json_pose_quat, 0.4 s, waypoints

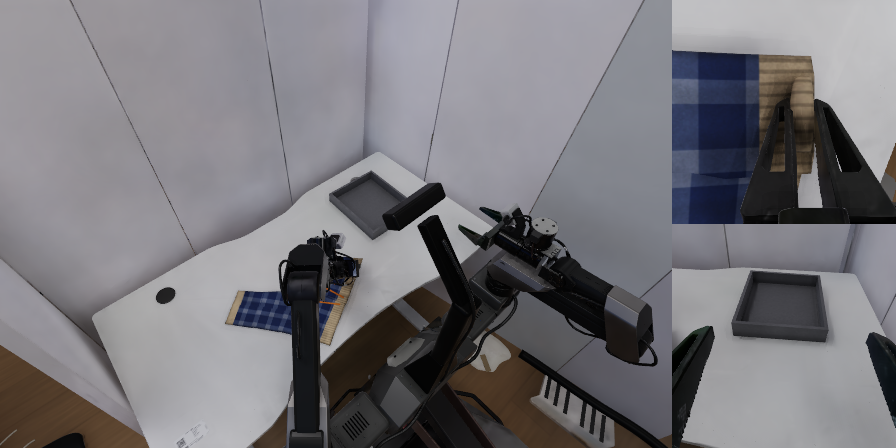R 129 -327 247, 100 3 -8, 3 -100 0, 92. L 316 -68 57, 8 -78 -62, -77 -44 45, 12. Camera -181 390 1019, 52 -41 -75, -63 -78 -2
{"right": {"position": [0.129, -0.327, 0.247], "rotation": [0.009, -0.734, -0.013, -0.679], "gripper": 0.092}, "left": {"position": [0.316, -0.068, 0.057], "rotation": [0.377, 0.819, -0.371, 0.221], "gripper": 0.012}}

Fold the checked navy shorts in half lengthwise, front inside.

{"left": {"position": [0.311, -0.079, 0.046], "rotation": [0.357, 0.824, -0.383, 0.216], "gripper": 0.000}}
